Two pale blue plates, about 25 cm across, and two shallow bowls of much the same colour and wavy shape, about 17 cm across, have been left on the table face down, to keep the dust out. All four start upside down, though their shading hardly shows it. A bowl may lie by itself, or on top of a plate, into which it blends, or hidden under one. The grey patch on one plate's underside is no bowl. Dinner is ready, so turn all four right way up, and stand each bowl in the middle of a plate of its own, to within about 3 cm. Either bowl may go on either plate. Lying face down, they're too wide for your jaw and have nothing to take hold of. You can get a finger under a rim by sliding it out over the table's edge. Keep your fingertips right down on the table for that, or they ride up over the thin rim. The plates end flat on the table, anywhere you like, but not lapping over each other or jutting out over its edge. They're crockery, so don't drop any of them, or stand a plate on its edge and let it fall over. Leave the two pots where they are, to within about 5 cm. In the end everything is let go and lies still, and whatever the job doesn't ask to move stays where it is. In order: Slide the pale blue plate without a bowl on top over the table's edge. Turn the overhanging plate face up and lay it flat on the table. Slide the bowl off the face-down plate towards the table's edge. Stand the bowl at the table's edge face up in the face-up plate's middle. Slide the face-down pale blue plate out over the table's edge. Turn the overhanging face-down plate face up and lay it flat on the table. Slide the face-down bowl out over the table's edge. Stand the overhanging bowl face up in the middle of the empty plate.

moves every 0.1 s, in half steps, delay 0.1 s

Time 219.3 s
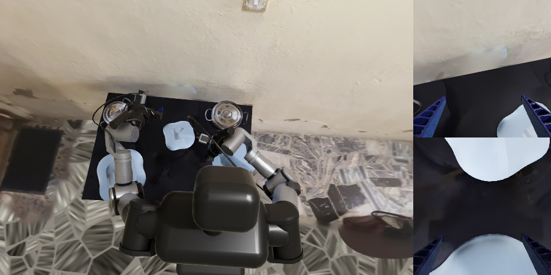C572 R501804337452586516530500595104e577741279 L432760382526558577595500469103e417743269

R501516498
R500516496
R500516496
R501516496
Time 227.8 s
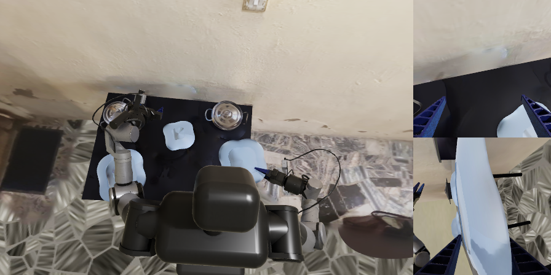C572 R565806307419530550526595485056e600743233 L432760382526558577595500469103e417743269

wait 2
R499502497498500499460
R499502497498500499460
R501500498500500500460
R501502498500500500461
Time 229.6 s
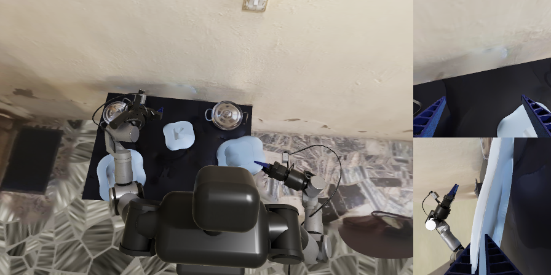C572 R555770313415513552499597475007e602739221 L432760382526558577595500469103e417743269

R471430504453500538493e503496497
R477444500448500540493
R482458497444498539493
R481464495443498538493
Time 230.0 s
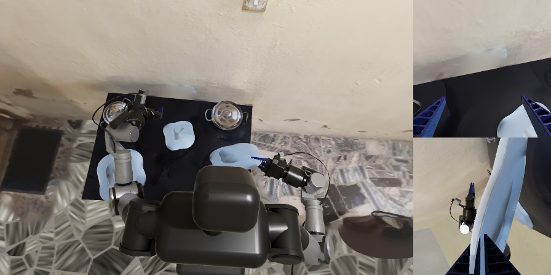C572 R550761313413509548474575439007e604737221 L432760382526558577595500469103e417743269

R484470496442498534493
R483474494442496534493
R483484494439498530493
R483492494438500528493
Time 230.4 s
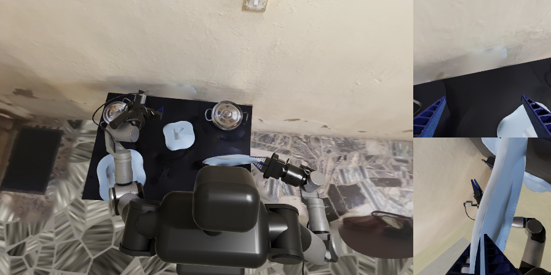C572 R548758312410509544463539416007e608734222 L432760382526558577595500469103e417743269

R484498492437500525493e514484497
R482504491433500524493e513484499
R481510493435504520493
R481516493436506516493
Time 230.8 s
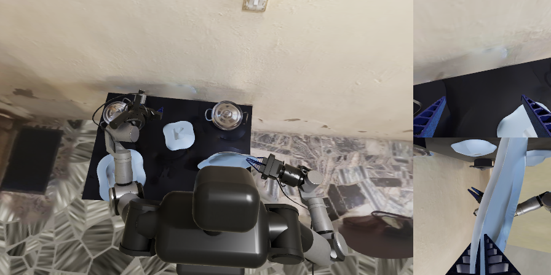C572 R545760311410515540458489410007e612729222 L432760382526558577595500469103e417743269

R480524490435508514493
R480528490433510513493
R478534490432512510493
R478538490433514507493
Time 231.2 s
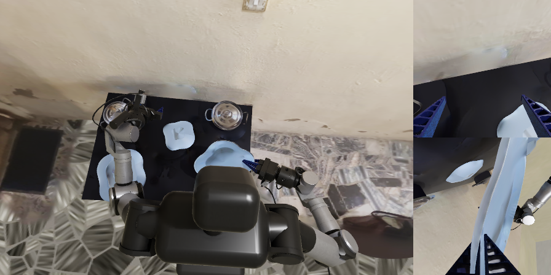C572 R542768309411528537454444432007e617722223 L432760382526558577595500469103e417743269

R478542491436516505493
R478544491436518505493
R478550491437522504493
R478556491438524504493e517478545
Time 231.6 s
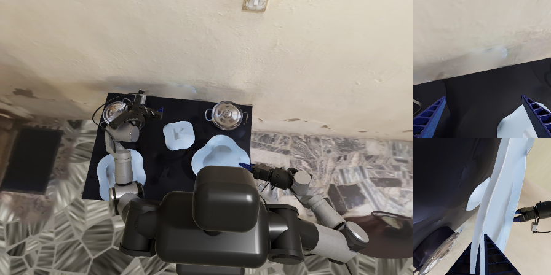C572 R538780308417544533448417481007e622715231 L432760382526558577595500469103e417743269

R478568490441526503493e509492550
R481580493444526500493
R486558497466514500493
R494532500487504499493
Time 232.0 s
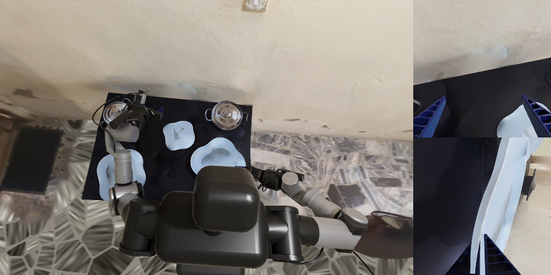C572 R536794306421554529447416514007e623714239 L432760382526558577595500469103e417743269

R497534503492504499493
R497544503492506499493
R497538503
R497528501
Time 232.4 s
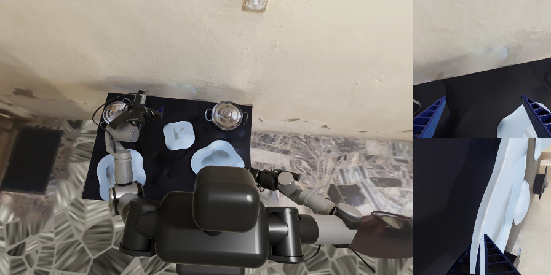C572 R535802306423556529447417520007e622718242 L432760382526558577595500469103e417743269

R497518501
R502516501
R504510500
R504506500
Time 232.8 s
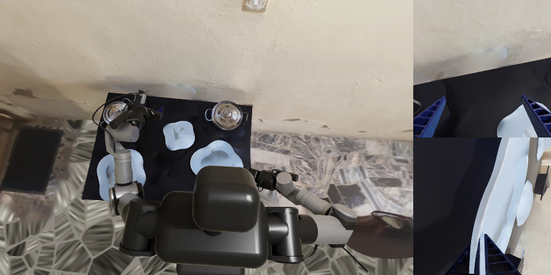C572 R535804307422556529448417519008e620721241 L432760382526558577595500469103e417743269

R503504499
R503504499
R504504500
R504504500
R503504499
R503502499
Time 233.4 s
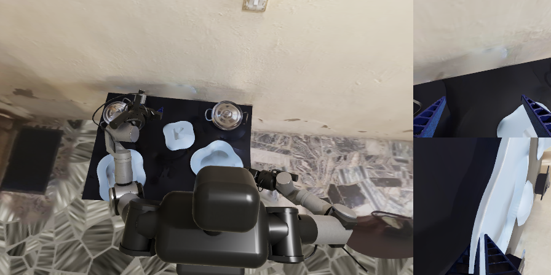C572 R535804307422556529448417520008e620721241 L432760382526558577595500469103e417743269

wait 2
R503502499500500500519
R502502501500500500519
R497496501500500500514
R493492502
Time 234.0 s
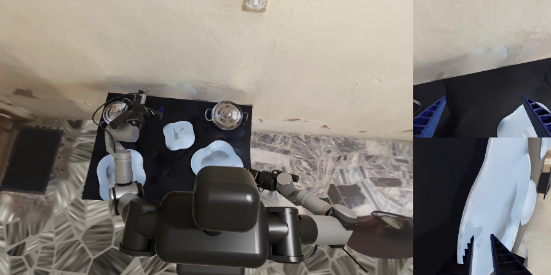C572 R536805306423557529447418521025e620721241 L432760382526558577595500469103e417743269

R495494502
R497496503
R497498503
R510490497
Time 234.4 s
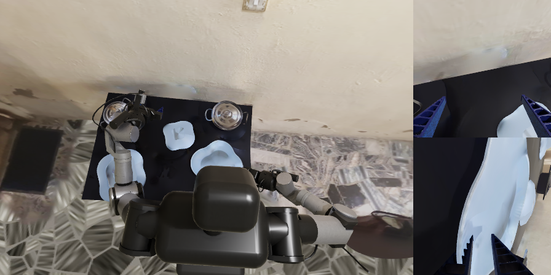C572 R536805306423557529447417520026e621720241 L432760382526558577595500469103e417743269

R523482491
R535476486
R539472483
R538456485
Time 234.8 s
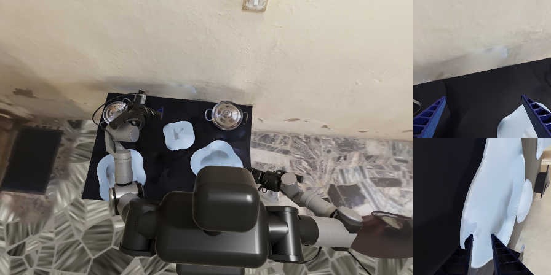C572 R543799304423556529447417520026e624713237 L432760382526558577595500469103e417743269

R535442486
R528420487
R525406486
R521426489
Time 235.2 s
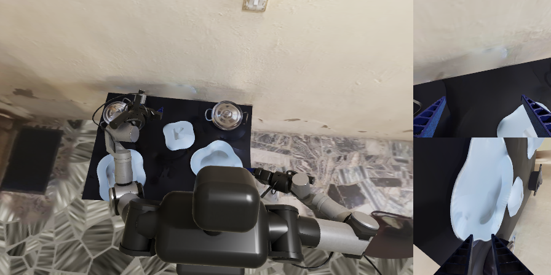C572 R548784302423556529448417520026e627703234 L432760382526558577595500469103e417743269

R522454487
R514482490
R506496496
hold
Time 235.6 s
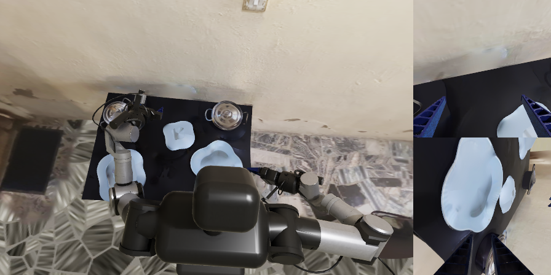C572 R551778301423556529447417520026e629694232 L432760382526558577595500469103e417743269

hold
hold
L489506479489484500482
L480512456479468498482
L478516434474456496489
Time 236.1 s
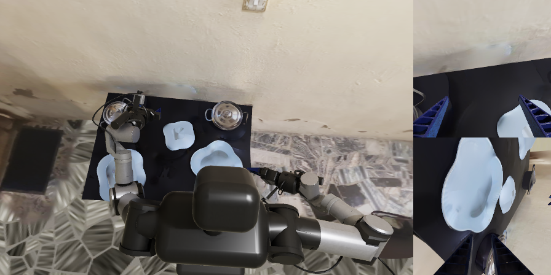C572 R551778301423556529447417520026e629694232 L429762377516564575598497481087e418744268

L471522420467448496500
L465524414466444493500
L461522412469442490500
L451524409470442489500
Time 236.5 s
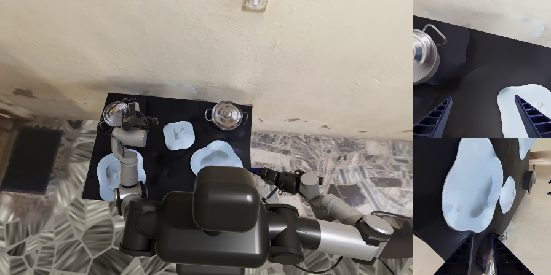C572 R551778301423556529447417520026e629694232 L421768359492581558597492525086e418745267

L442528405473440487500e439472481
L433530406476444489500e391446456
L421538399475450493500
L417538408483460494500
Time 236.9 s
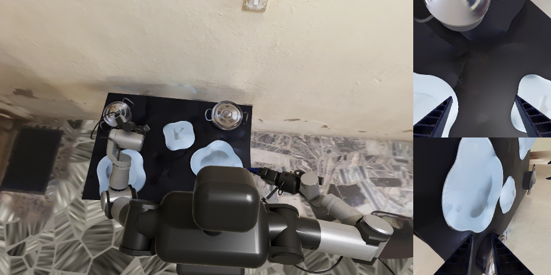C572 R551778301423556529447417520026e629694232 L408774339480591537577492563086e408740260

L413538415489466496500e457478428
L405538423495474502500e458472415
L399538429497484507500
L398540437501496513500
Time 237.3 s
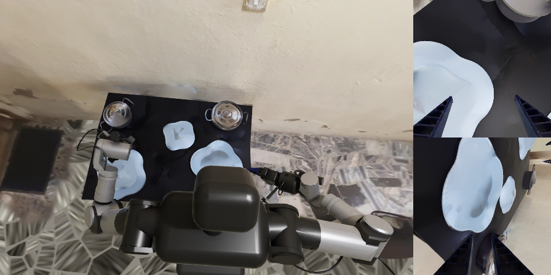C572 R551778301423556529447417520026e629694232 L390782324474592529565495576086e400735245

L392538446505506519500e487474405
L417530460504508517500e492476426
L438520472502508516500
L469508490503504508500
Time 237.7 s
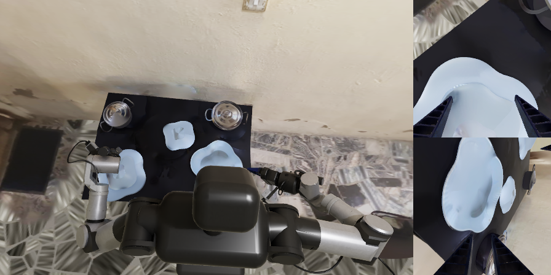C572 R551778301423556529447417520026e629694232 L372787317464587534570500572086e398731231

L490506492
hold
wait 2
L490522503
L480544507
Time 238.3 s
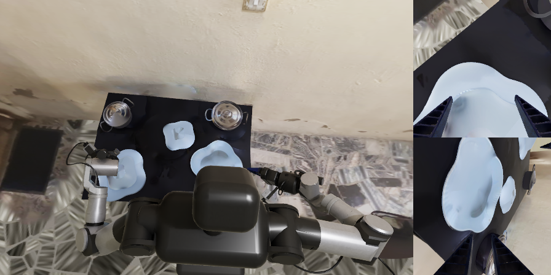C572 R551778301423556529447417520026e629694232 L370789317464586535570500572086e399732230

L485562505
L490566505498498499500
L505550493
L516530485
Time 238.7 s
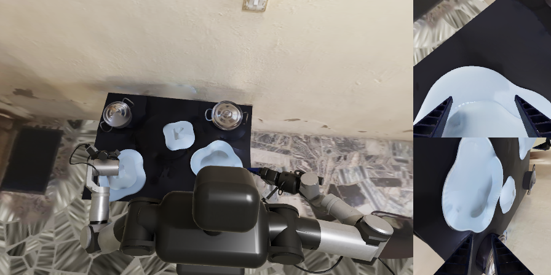C572 R551778301423556529447417520026e629694232 L369801317464587534569500573086e401735230

L524512483
L525502484
L536496478
L551496468
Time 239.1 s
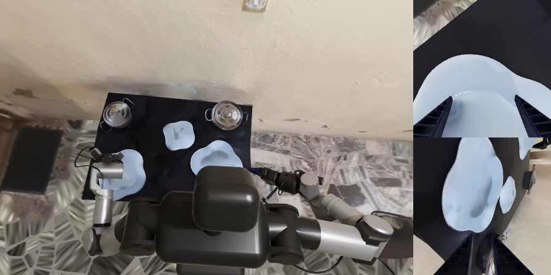C572 R551778301423556529447417520026e629694232 L374801312463587534569500573086e404736225

L559498465
L561502463
L561502463
L560502465
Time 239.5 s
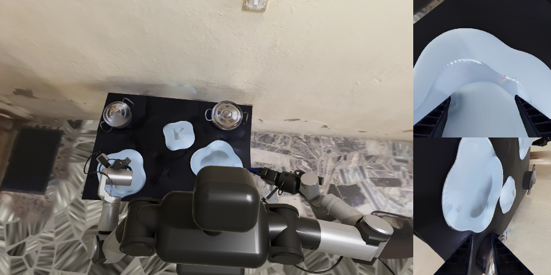C572 R551778301423556529447417520026e629694232 L386801305463587534569501573086e410737218

L560502465e538512467
L560502465e541510466
L560502465
L559500465
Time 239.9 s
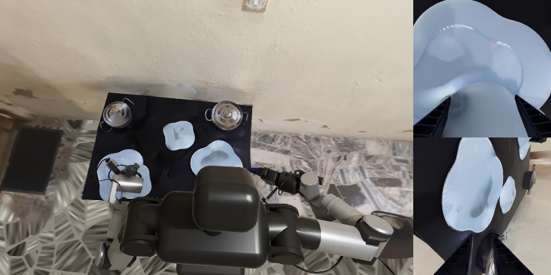C572 R551778301423556529447417520026e629694232 L396801299463587534569501573086e416739213

L560500465
L560502465
L558506466
L553512467
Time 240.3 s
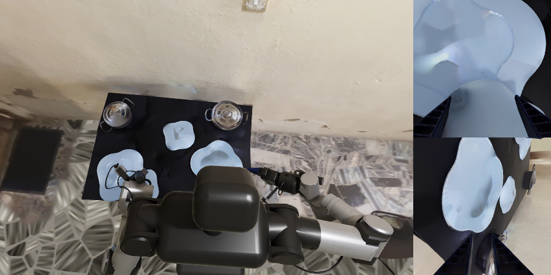C572 R551778301423556529447417520026e629694232 L406801292463586534569501573086e422738207

L540510479
L532510484
L527510487
L527514485
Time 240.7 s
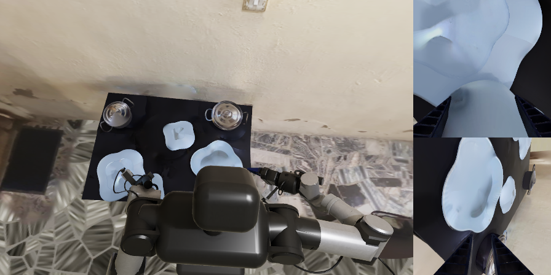C572 R551778301423556529447417520026e629694232 L413804289463587534569501573086e426738203

L522510487e496492494
L517508489e489492496
L509506493
L508506495
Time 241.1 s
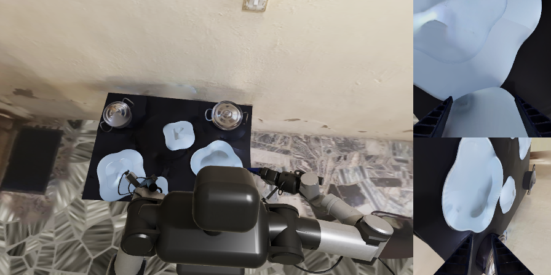C572 R551778301423556529447417520026e629694232 L416805287464587534569500572086e427737201

L509508493
L514510490
L512508492
L508506495e489496502
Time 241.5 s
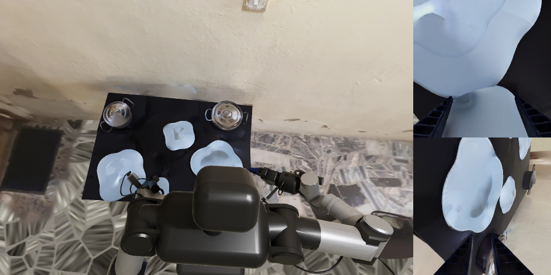C572 R551778301423556529447417520026e629694232 L418807285464587534569500573086e428736201

L503502499e486496503
hold
hold
hold
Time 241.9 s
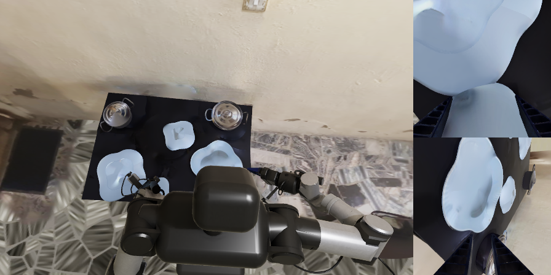C572 R551778301423556529447417520026e629694232 L418807285464587534569500573086e424734200

L489484511503522503481
L478466524508544507481
L462442526519556507489
L463428524526560504500
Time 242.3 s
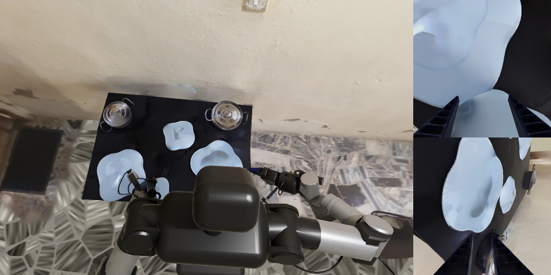C572 R551778301423556529447417520026e629694232 L415801290473583549586497551067e419724196

L474426484541522488500
L494432448551486466500
L504446418550464453500e643402405
L508450411549454446500e643424433
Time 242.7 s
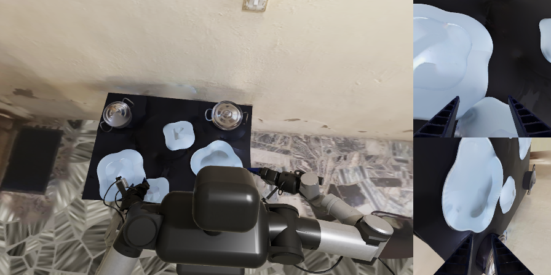C572 R551778301423556529447417520026e629694232 L415786284488562578579459545067e426699182

L518468402545452438500e611440461
L526484399539456438500
L546514391531464435500
L554532386528468432500
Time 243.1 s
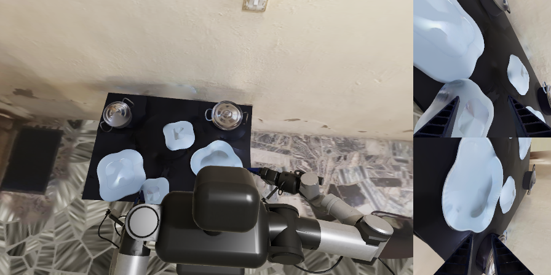C572 R551778301423556529447417520026e629694232 L421782267488544589541421545067e440693176

L563554387520476437500
L564566394514484446500
L551556423506490462500e483554511
L535546447500494477500e488540508
